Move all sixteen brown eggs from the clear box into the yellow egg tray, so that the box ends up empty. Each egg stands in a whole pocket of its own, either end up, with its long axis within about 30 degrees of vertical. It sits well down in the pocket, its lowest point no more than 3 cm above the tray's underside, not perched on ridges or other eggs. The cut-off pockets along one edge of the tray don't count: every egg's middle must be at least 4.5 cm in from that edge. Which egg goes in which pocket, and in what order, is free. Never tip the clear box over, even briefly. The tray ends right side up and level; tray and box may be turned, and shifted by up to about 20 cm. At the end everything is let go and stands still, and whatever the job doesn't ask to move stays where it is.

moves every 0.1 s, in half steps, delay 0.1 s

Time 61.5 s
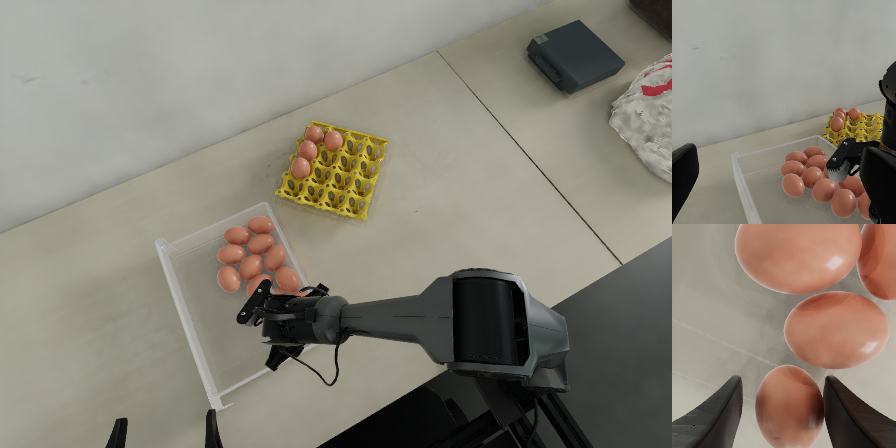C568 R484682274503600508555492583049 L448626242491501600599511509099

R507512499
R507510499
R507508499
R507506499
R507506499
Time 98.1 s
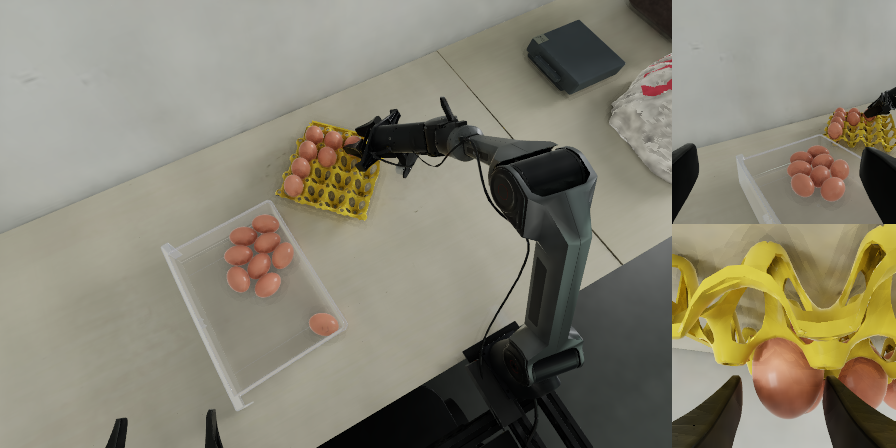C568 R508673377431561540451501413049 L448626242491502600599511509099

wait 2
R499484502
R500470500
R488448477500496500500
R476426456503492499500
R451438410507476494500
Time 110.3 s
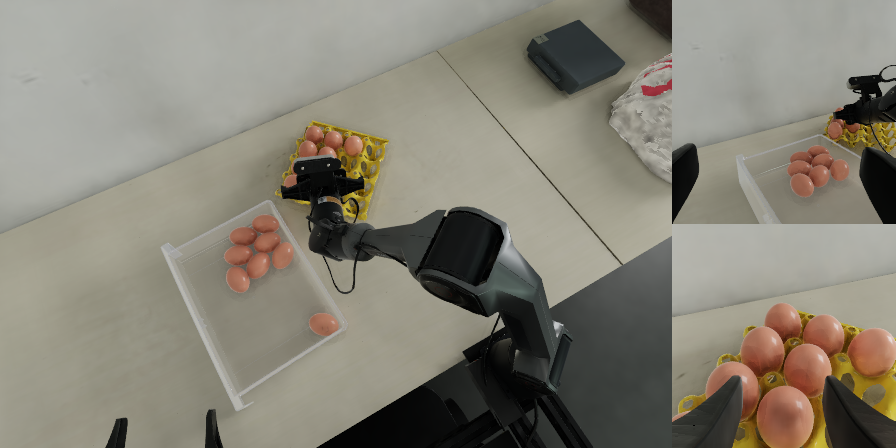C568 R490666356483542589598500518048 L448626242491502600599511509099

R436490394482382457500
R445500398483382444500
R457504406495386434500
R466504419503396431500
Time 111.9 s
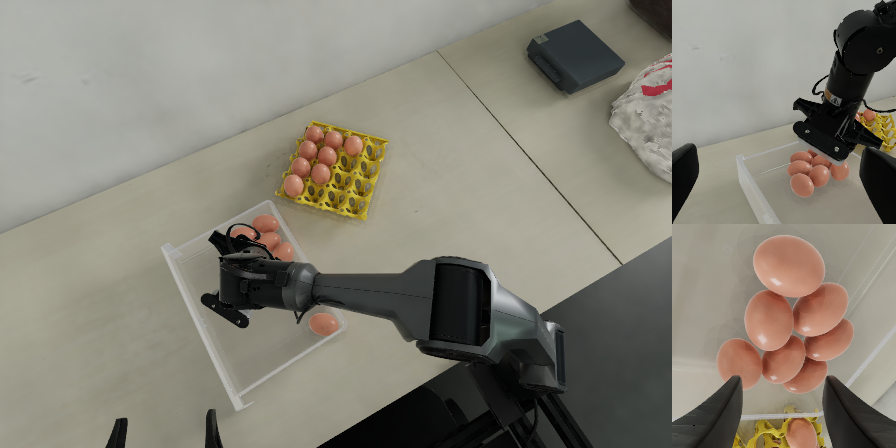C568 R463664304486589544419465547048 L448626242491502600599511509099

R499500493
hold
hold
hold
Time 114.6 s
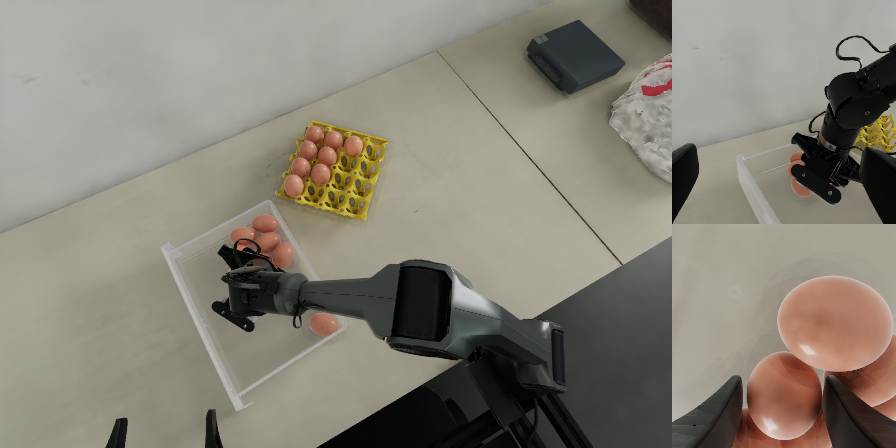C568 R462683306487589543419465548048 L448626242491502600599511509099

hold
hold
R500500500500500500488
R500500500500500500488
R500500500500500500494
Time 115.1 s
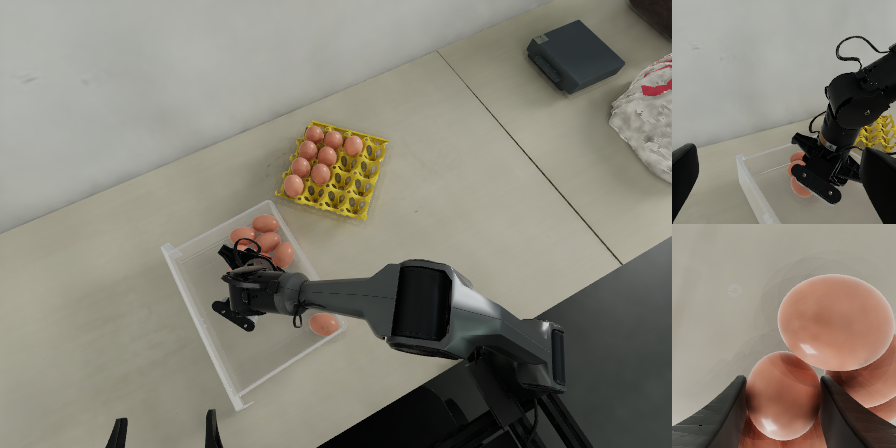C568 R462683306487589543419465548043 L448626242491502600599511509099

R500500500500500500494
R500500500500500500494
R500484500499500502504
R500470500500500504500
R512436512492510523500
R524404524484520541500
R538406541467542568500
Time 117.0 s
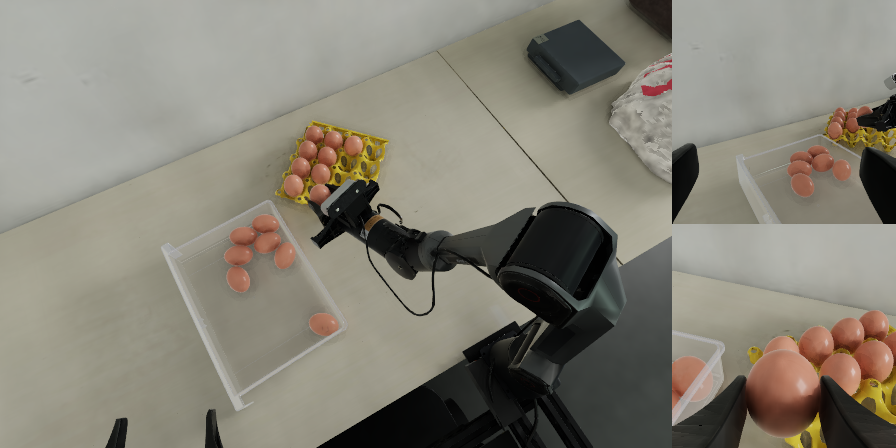C568 R492661336434536566570497571042 L448626242491502600599511509099

R509500513500508504500
R504498506
R502496505
R502496505
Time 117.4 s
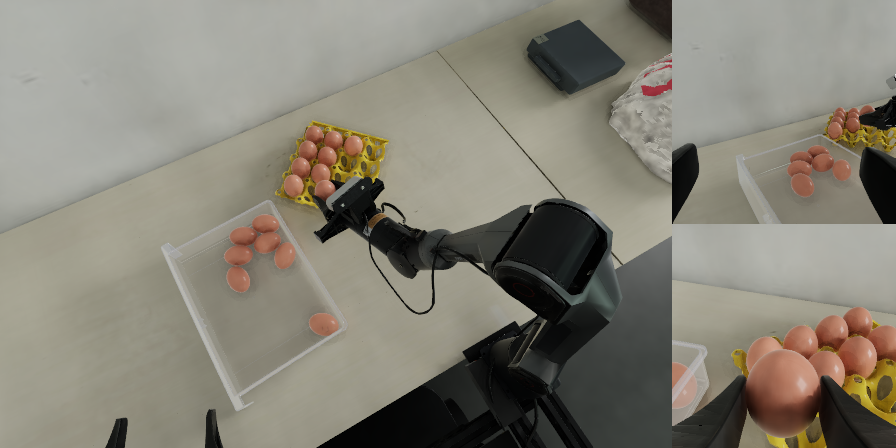C568 R493661338436535568573499569042 L448626242491502600599511509099

R502496505
R500496504
hold
hold
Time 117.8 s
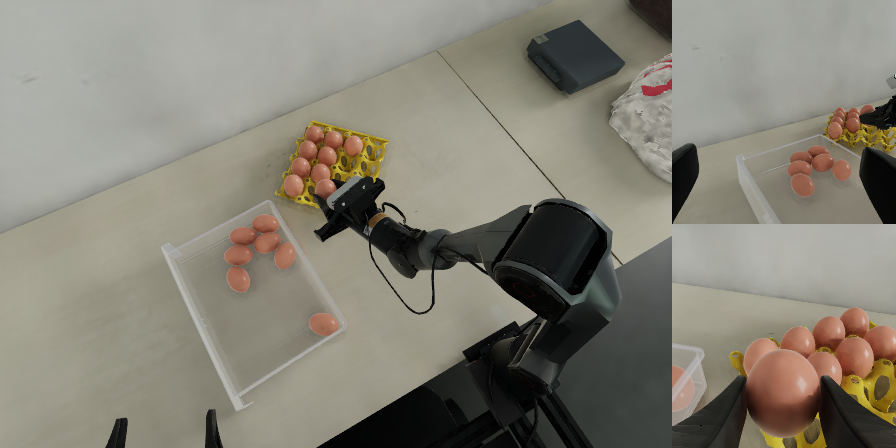C568 R494661339437535569574499568042 L448626242491502600599511509099

hold
hold
R490504508
R484508517501498498500
R466520535494494493500
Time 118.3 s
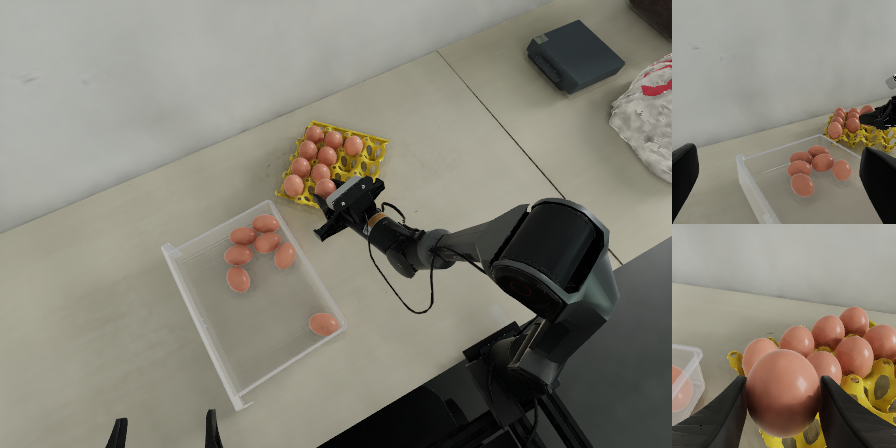C568 R493662339437535569574499567042 L448626242491502600599511509099

R455532550490490489500
R462550540488490488500
R478562521492492490500
R490554507494496493500
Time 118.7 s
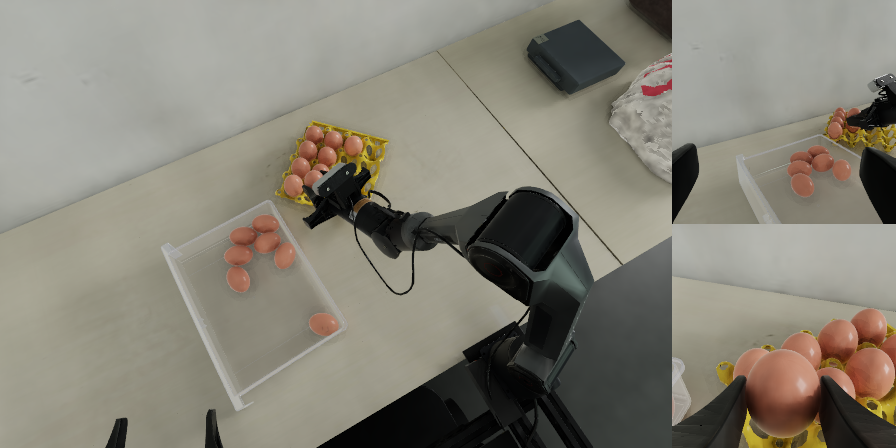C568 R487667346436540566572499570042 L448626242491502600599511509099

R497540501
R497514503
R495498502
R495494502
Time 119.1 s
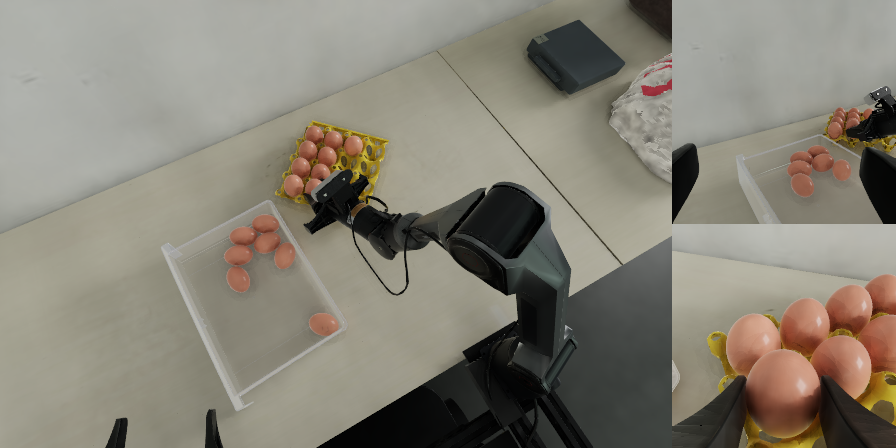C568 R487675346437544564571499570042 L448626242491502600599511509099

R495492502
R497494503
R497494503
R497496501
hold
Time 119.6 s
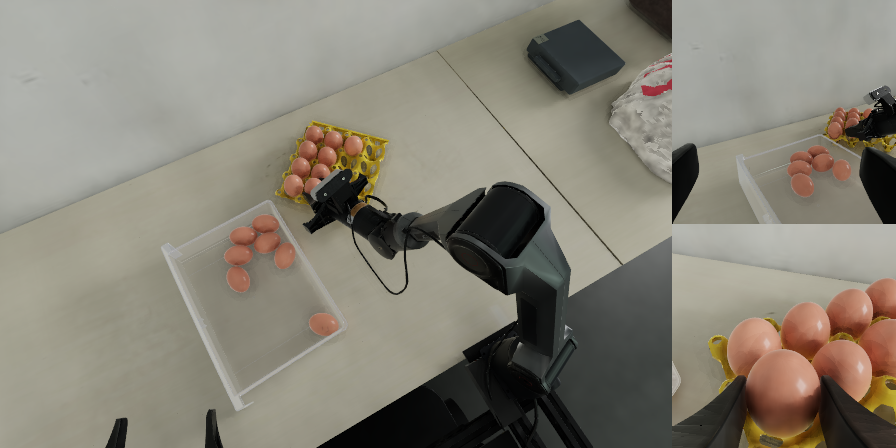C568 R487674346437543564571499570042 L448626242491502600599511509099

hold
hold
R499498502502500501514
R499498502502500501506
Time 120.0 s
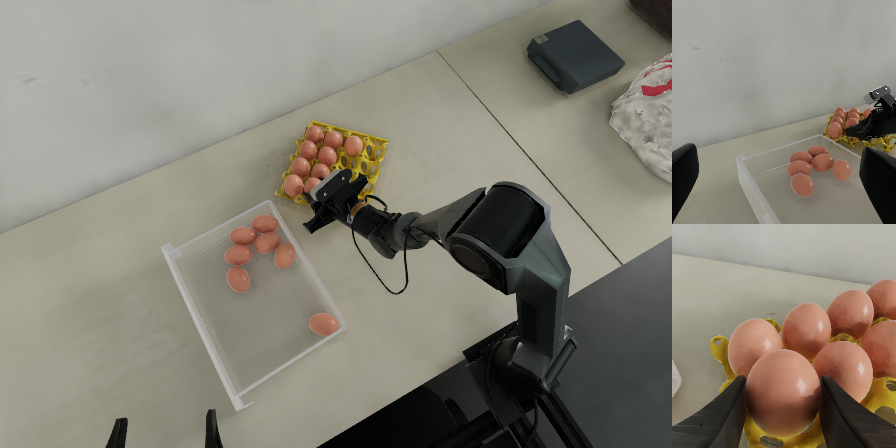C568 R487674346437543564571499571045 L448626242491502600599511509099

hold
hold
R501504498
R501504498
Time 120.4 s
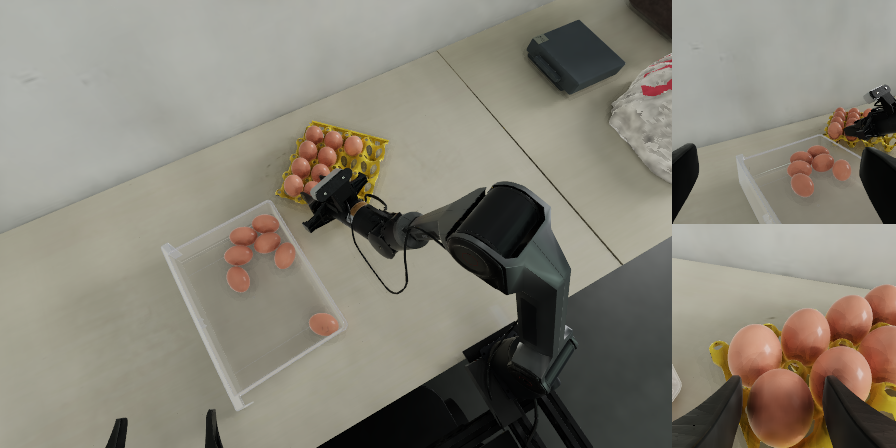C568 R487673347436542565571499571049 L448626242491502600599511509099

R501504498
R501490498500500500500
R501476498503500503500
R489452482508490501500
R479430464512480499500
R458444433521452472500
R445472407531426446500
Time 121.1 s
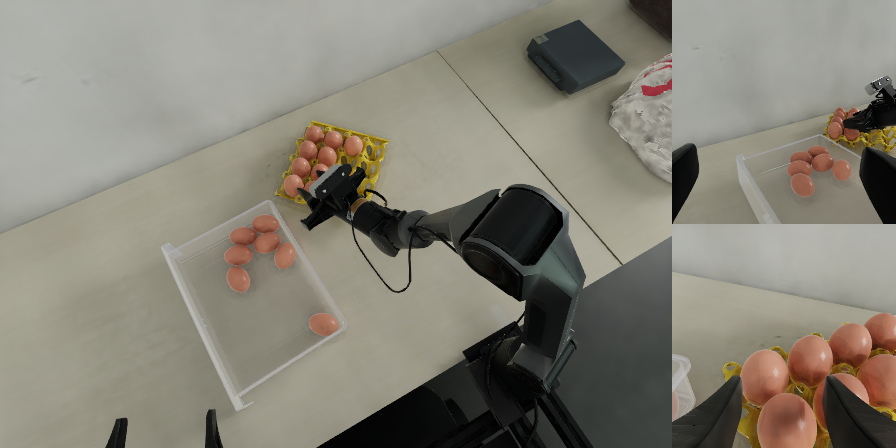C568 R485665345432538563567496575049 L448626242491502600599511509099

R443496402545416424500
R450502412558416416500
R459502426568422417500
R463502435574426419500
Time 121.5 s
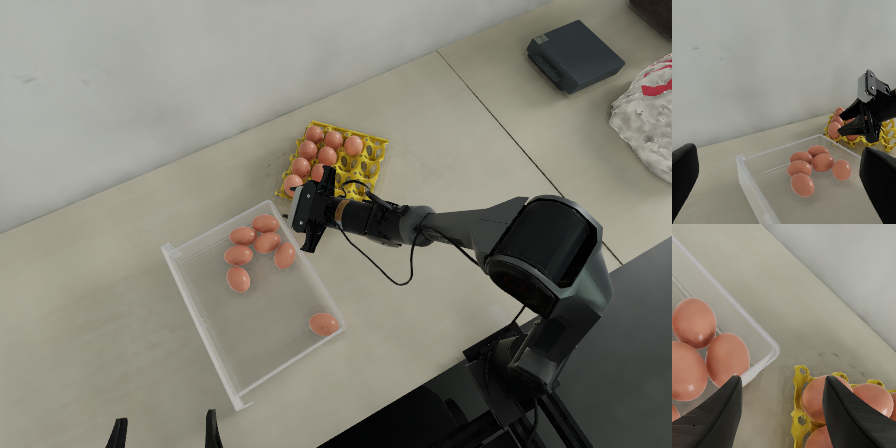C568 R476664331426553540519459589049 L448626242491502600599511509099

R468502440579428422500
R469500442580428424500
R471498443582428425500
R472498446582428425500
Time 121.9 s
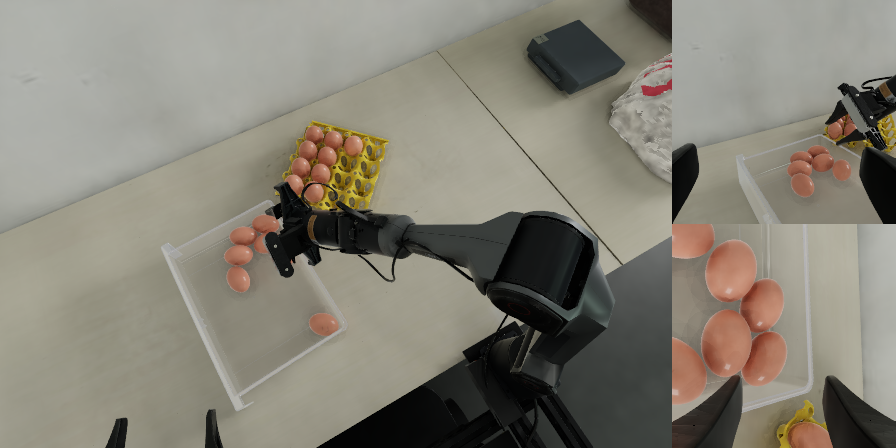C568 R469664321435568535459430559049 L448626242491502600599511509099

R473500448582430425500
R473506448582432425500
R472510446588436428500
R469508442590438431500
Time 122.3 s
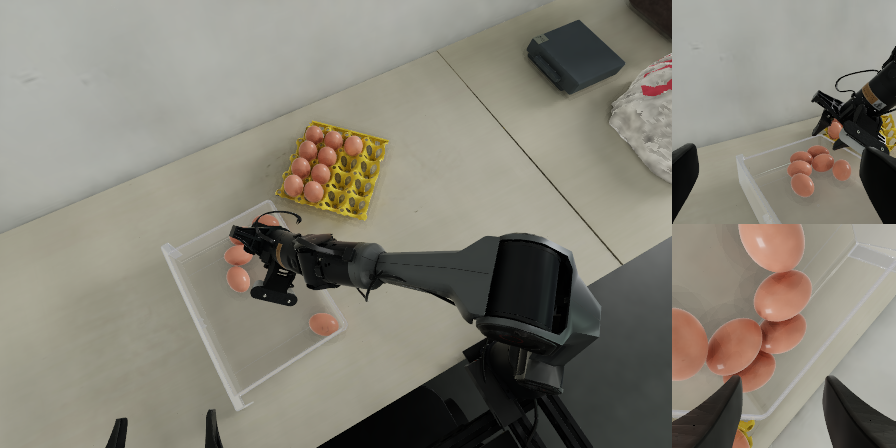C568 R463663312447573543419441501049 L448626242491502600599511509099

R464506438584446446500
R459502435574454459500
R468498450548470476500
R476496465527482488500
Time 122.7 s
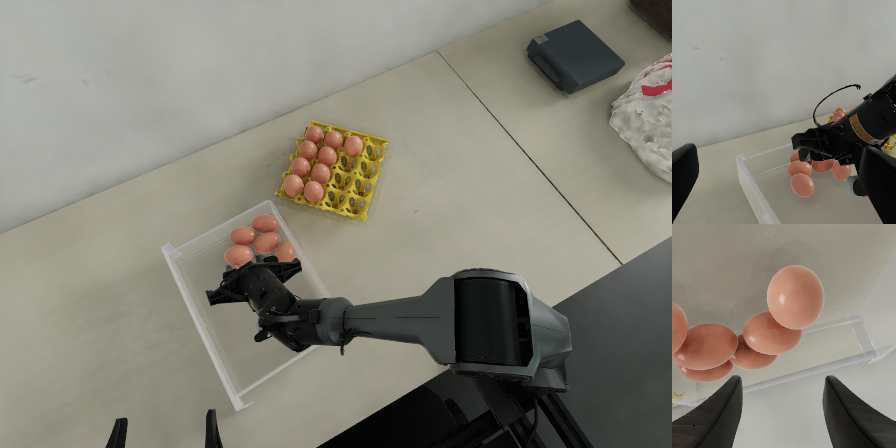C568 R455665300450566555415475453049 L448626242491502600599511509099

R490494484513494495500
R500494500508500497500
R505496504508502497500
R506496505506502496500
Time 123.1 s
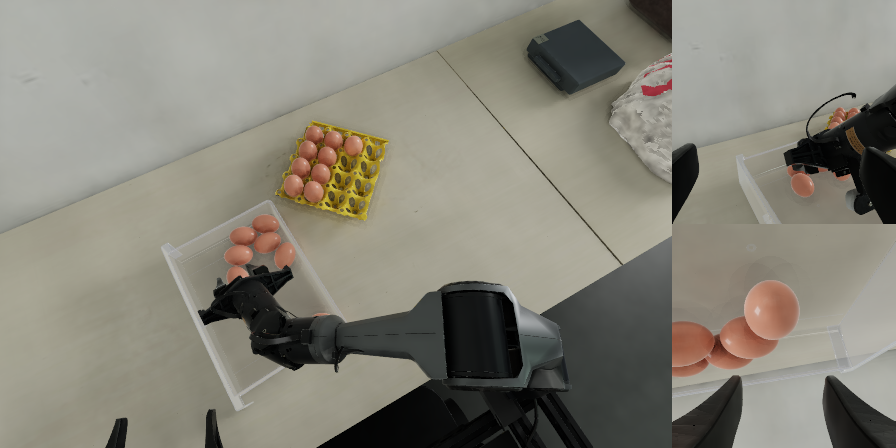C568 R452665297448564556418480446049 L448626242491502600599511509099

R506496505505502498500
R505496504505502498500
R505498502
R504498502
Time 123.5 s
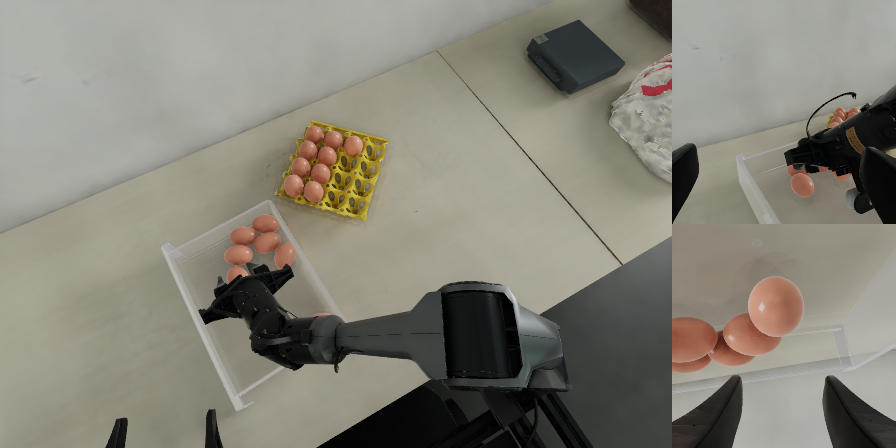C568 R453665297449564558418482446049 L448626242491502600599511509099

hold
hold
hold
R494512504501498498500
R487524509502496496500
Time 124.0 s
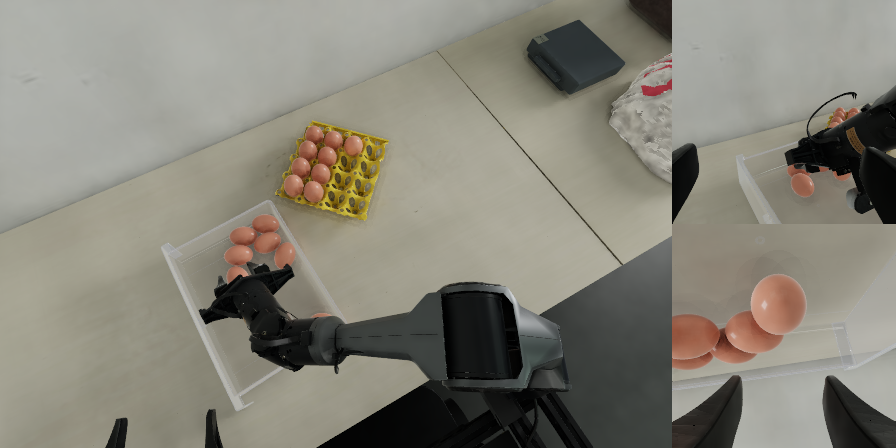C568 R453664298449563558417483446049 L448626242491502600599511509099

R476548515503490488500
R467566520506484483500
R475570517504488486500
R488566512501492494500
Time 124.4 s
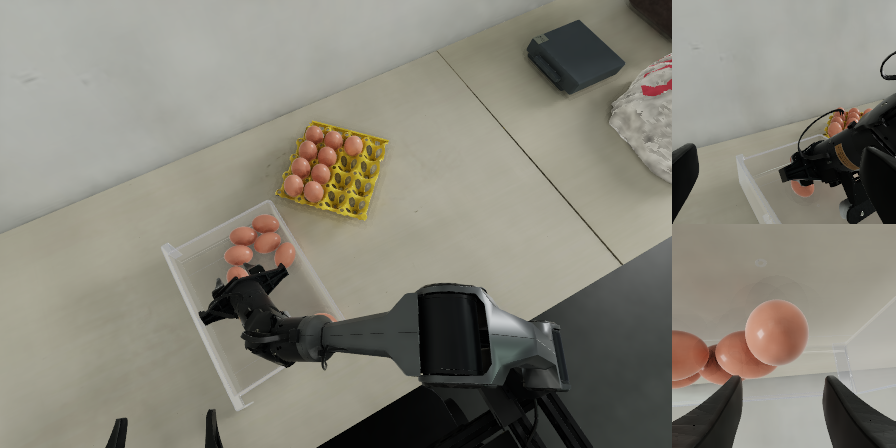C568 R450672299450565558419490442049 L448626242491502600599511509099

R493546506
R494530504
R498518504
R501512503
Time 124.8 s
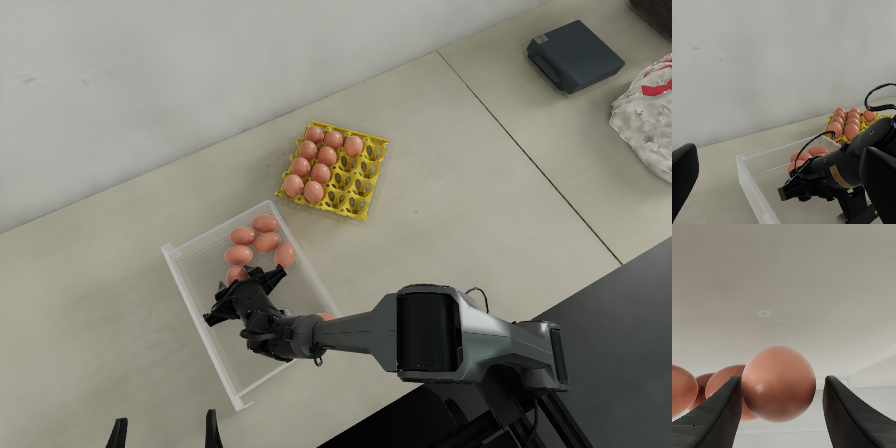C568 R448679300450565557421493439049 L448626242491502600599511509099

R503508503
R503508503
R503508503
R503508503
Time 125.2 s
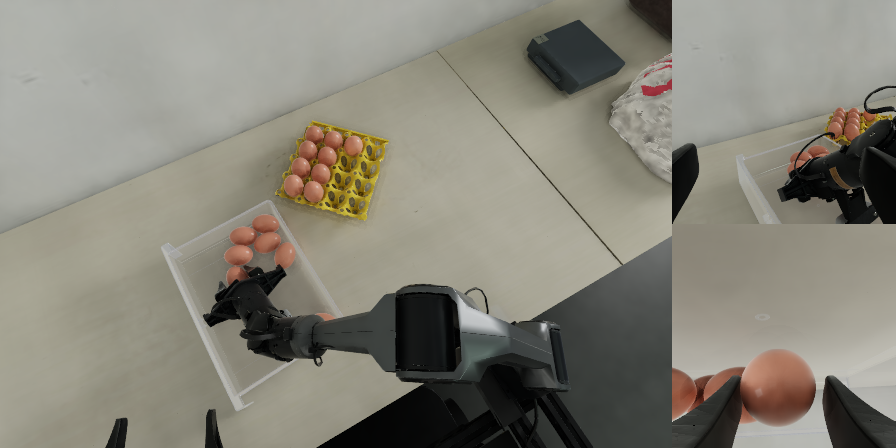C568 R448680300450565557421492439049 L448626242491502600599511509099

R503508503
R504506502
hold
hold
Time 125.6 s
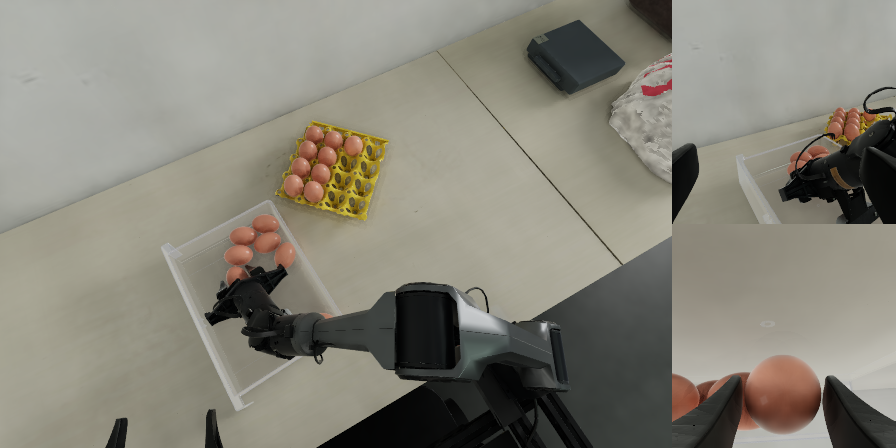C568 R449681300450566556421491439049 L448626242491502600599511509099

hold
hold
R500500500500500500488
R500500500500500500488
R500498500500500500494
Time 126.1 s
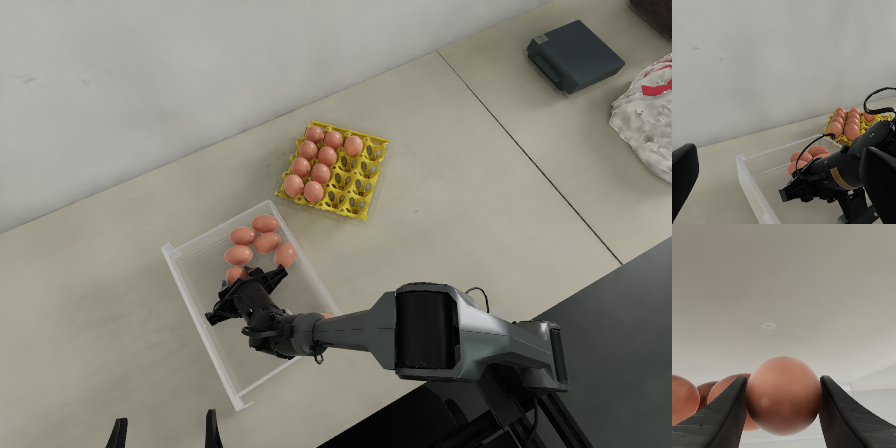C568 R449681300450566556421491439042 L448626242491502600599511509099

R500500500500500500495
R500500500500500500495
R500484500500500500505
R500470500
R509438519492516507500
R518410539482530516500
R541406580465560535500
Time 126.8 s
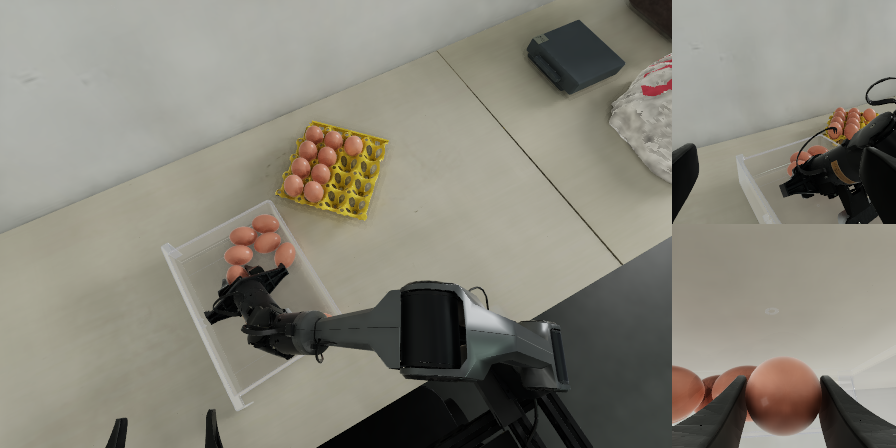C568 R450677301451567556419489442042 L448626242491502600599511509099

R562414611451586546500
R576434624442602555500
R582446620440608561500
R583454608440608565500
